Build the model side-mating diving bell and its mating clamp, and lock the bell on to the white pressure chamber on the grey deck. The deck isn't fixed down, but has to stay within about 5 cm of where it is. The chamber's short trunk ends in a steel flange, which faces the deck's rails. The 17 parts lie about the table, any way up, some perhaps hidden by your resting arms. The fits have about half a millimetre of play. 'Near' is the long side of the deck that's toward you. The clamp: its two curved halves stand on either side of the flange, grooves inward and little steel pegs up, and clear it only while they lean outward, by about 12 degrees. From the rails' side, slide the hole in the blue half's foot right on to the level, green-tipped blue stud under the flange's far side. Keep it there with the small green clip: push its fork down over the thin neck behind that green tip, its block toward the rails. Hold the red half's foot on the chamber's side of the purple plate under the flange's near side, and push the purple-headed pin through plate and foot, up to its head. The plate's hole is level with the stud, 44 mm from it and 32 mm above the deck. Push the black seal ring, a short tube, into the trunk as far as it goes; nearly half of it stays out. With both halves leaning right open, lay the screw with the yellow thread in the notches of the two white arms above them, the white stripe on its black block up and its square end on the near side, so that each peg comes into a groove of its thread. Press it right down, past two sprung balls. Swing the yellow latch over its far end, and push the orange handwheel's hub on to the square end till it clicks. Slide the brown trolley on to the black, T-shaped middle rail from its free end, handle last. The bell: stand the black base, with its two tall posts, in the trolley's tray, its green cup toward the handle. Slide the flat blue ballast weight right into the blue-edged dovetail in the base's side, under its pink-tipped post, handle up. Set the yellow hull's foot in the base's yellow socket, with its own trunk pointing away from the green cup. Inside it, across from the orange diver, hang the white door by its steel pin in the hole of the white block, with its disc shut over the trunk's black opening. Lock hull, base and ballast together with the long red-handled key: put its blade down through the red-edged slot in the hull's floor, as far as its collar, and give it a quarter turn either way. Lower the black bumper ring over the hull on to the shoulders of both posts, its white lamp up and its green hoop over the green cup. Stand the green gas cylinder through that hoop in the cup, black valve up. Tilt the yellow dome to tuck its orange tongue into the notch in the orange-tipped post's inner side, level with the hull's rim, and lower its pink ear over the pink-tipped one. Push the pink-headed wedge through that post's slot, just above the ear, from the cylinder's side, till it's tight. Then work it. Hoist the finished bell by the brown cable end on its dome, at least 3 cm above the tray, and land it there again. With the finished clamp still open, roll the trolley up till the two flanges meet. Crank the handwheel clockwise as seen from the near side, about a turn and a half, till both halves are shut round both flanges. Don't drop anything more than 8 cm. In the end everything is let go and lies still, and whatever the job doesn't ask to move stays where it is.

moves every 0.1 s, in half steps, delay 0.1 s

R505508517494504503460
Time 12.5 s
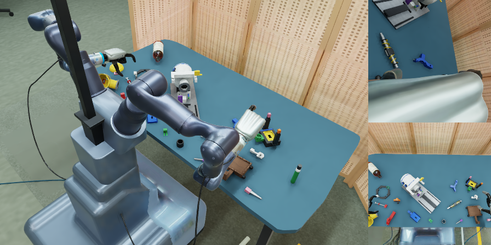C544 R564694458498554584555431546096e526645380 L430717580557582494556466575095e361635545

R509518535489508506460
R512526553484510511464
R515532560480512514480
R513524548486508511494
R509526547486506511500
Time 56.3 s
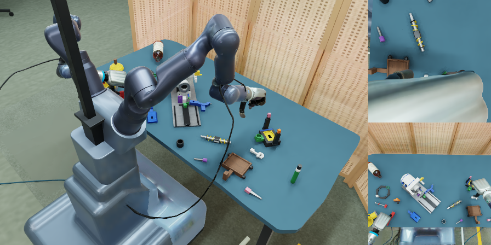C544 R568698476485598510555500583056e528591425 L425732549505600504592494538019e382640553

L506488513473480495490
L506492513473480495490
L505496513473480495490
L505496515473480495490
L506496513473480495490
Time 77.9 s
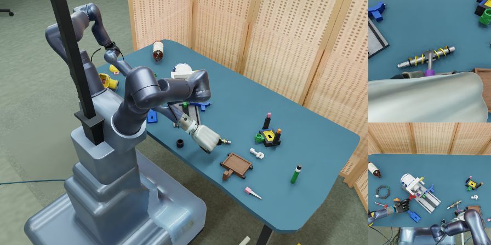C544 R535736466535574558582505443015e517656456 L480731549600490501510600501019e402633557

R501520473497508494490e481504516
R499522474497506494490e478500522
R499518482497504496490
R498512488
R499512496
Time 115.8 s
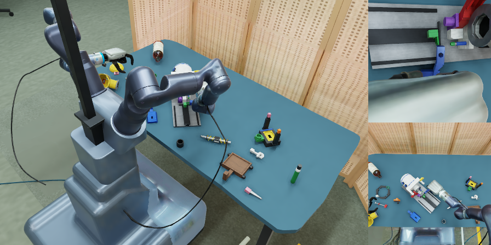C544 R526730533482596519497480598023e531639447 L430717581558582494556465575055e374636552

R504502497
R504502497
R504502497
R504502497
R502502498
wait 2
R488506510
R474512523
R465512529
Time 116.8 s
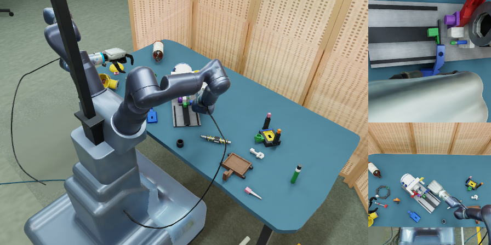C544 R525731534483597519497480598023e530640448 L430717581558582494556465575055e374636552

R472510526502500502500
R479510520
R481508518
R486502513
R491504508
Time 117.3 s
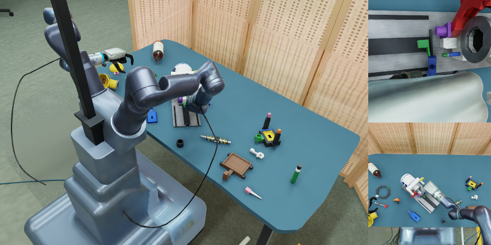C544 R520734539482596520497479598023e526645452 L430717581558582494556465575055e374636552

R495510507
R493512505
R494514503
R496514503
R496510501
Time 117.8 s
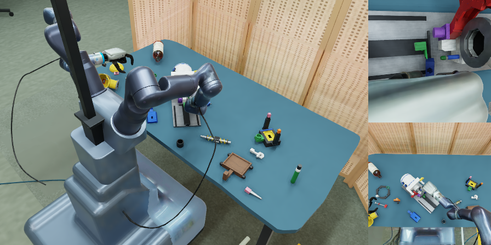C544 R519737540482596520497479598023e525647452 L430717581558582494556465575055e374636552

R496504501
hold
hold
R496504503500502502500
R493510505
R494508503
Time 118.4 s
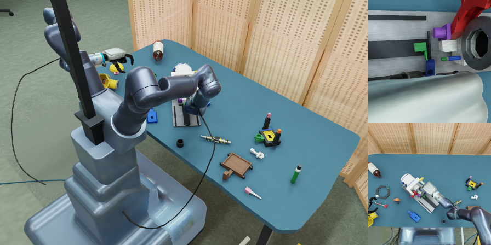C544 R518738540482596520498479598023e524648453 L430717581558582494556465575055e374636552

R496506503
R498506502
R496506503
R496506501
R498506502
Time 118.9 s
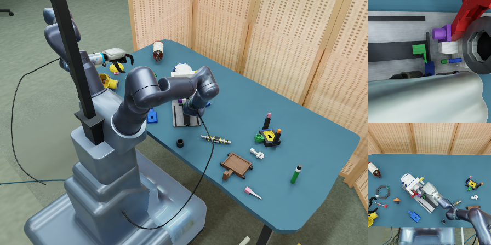C544 R518740541481596520498479598023e523650453 L430717581558582494556465575055e374636552

R498506500
R498504500
R498504500
hold
hold
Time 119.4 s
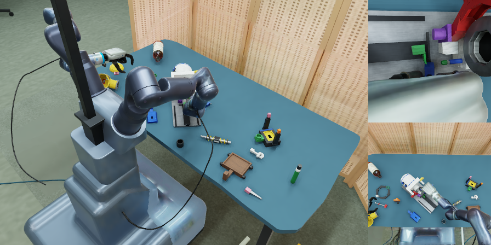C544 R518741541481596520498479598023e522651453 L430717581558582494556465575055e374636552

hold
hold
R500502500500500502475
R500502500500500502475
R500500500500500500489
R500500500500500500489
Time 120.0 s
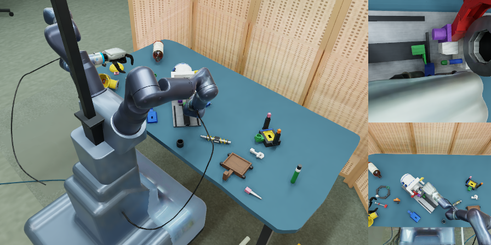C544 R518741541481596521498479598015e522652453 L430717581558582494556465575055e374636552

R498500500500500500489
hold
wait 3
R500480498
R499458494500498500490
R509454472502490498490
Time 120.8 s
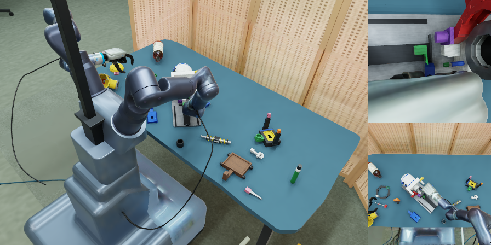C544 R516739540480596519497480598015e524650452 L430717581558582494556465575055e374636552

R515464448501482494490
R515480440499482492490
R515482440501482492490
R514484434501478492490
R513486430499478492490
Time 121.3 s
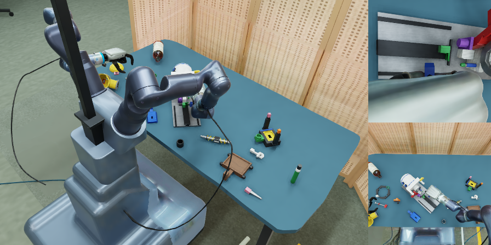C544 R518733527481597516482481596015e531640446 L430717581558582494556465575055e374636552

R514486432499478492490
R512490431501478492490
R512492431501478492490
R509494429499478492490
R511494429499478492490
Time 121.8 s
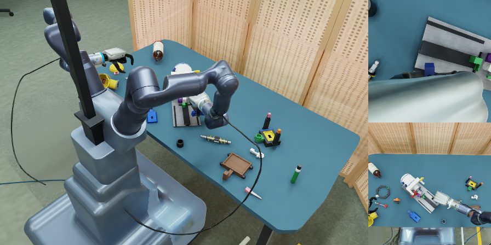C544 R519731508484598511462484591015e535634439 L430717581558582494556465575055e374636552

R512496431499478494490
R512498431499478492490
R511500429499478492490
R510500431499478492490
R510502431501478492490
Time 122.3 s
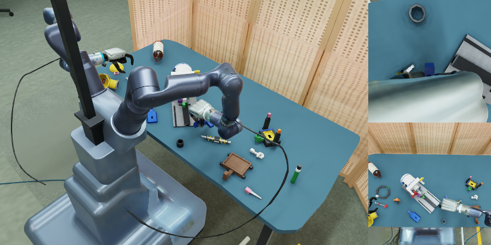C544 R521731490488599506443488582015e537632434 L430717581558582494556465575055e374636552

R509504429501478494490e506506468
R509506429499478494490
R509508429499478494490
R509508429499478494490
R505512430497478494490
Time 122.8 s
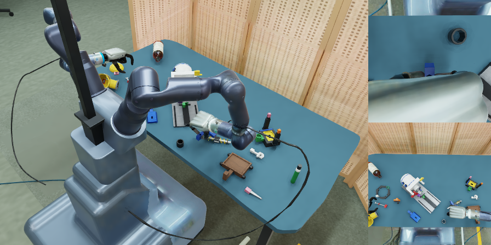C544 R523733471494600503426493567015e539634427 L430717581558582494556465575055e374636552

R503514430497478494490
R504516432499480494490
R503514438499482496490
R501508463500488498490
R501510471500490498490
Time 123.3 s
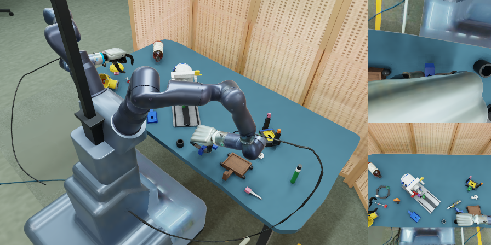C544 R524736456498600501417498555015e539638423 L430717581558582494556465575055e374636552

R503512471500490498490
R502512469498492498490
R500508478500494498490
R501506484
R501508492
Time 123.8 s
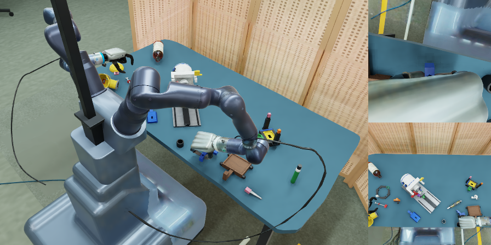C544 R525739450499600500413500549015e538641421 L430717581558582494556465575055e374636552

R502512498
R500514498
R500514500
R500514500
R500506502
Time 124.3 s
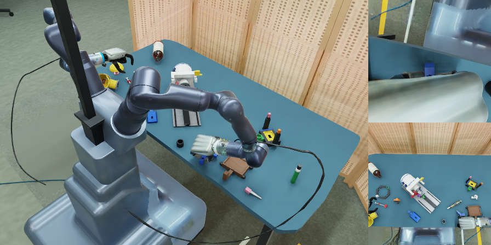C544 R525742449500600499413500549015e537645420 L430717581558582494556465575055e374636552

hold
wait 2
R500500502
R500502502
R502504500
R500506500
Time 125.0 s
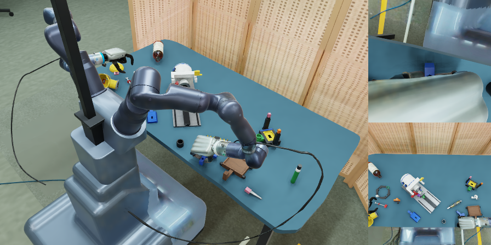C544 R525743450500600500413500549015e537646420 L430717581558582494556465575055e374636552

R500506500
R500506500500498498490
R500504500
R500504500
R500506500
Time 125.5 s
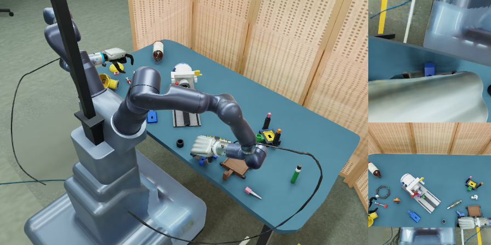C544 R525744450500600500413500549015e537647420 L430717581558582494556465575055e374636552

R500506500
R500500500
hold
hold
hold
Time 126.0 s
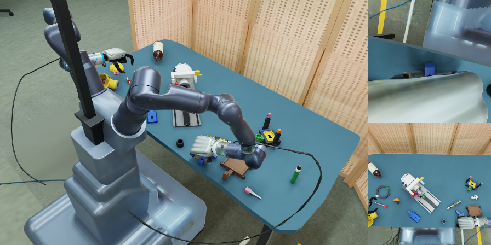C544 R524744450500600500413500549015e537647420 L430717581558582494556465575055e374636552

hold
R502500500500500500520
R502500500500500500520
R500500500500500500511
R498500498500500502505
hold
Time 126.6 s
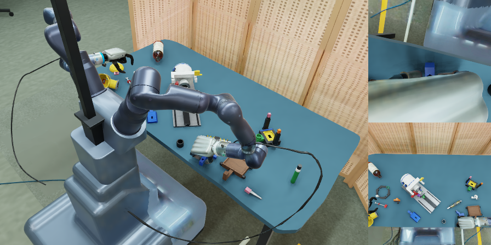C544 R525744450500600500412500548025e537647420 L430717581558582494556465575055e374636552

hold
hold
hold
hold
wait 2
R500476500
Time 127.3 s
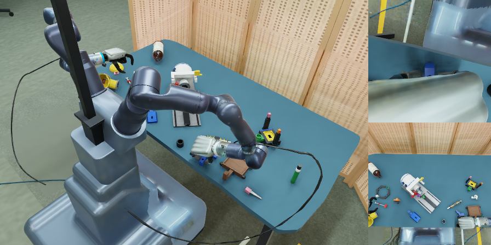C544 R525744450500600500412500548025e537647420 L430717581558582494556465575056e374636552

R500452500
R505442528497514505496
R504446554494526511500
R503450571494532513500
R503456571494532513500
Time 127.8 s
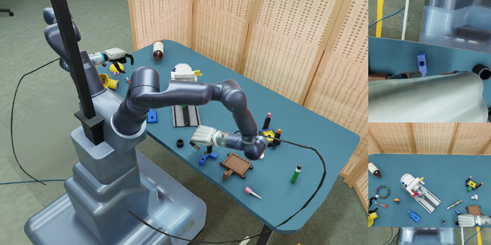C544 R523733456492600497420495559025e539635423 L430717581558582494556465575056e374636552

R503458571495534515500
R503458571495534515500
R503460569492532514500
R502462567492532514500
R502476544498520509500
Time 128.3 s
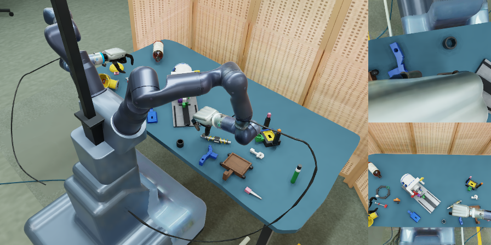C544 R523723473475597495443490581025e539624428 L430717581558582494556465575056e374636552

R502476544498520509500
R498470553494530513500
R500462567495534515500
R502466563493534518500
R503470560495534515500
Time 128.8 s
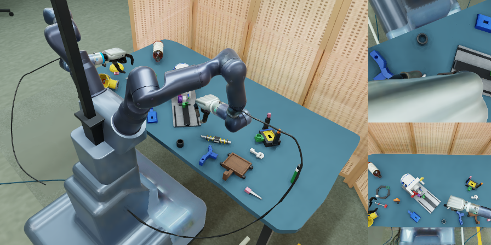C544 R522715486462592498467488594025e537617432 L430717581558582494556465575056e374636552

R502472557497534515500
R502472555497534517500
R502474553495534519500
R501476551495534519500
R501478547497534517500
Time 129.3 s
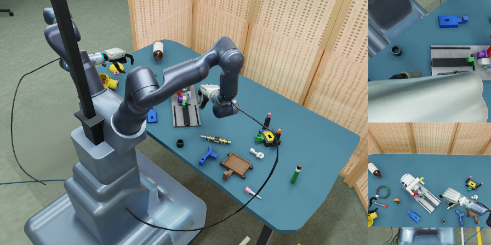C544 R522708501447584509502490599025e535610435 L430717581558582494556465575056e374636552

R500480545497534517500
R502482542497534519500
R501486538499534518500
R501488536499534518500
R498492535499536518500
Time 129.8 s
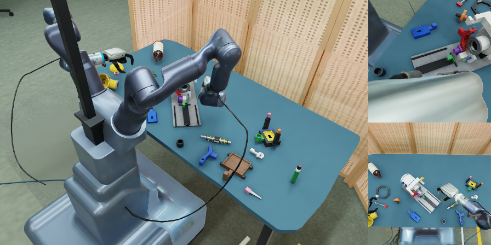C544 R522705511439575526534495594025e532608439 L430717581558582494556465575056e374636552

R498492533499536518500
R496494531500536520500
R498494531501534518500
R495498529501534516500
R493500530501534516500
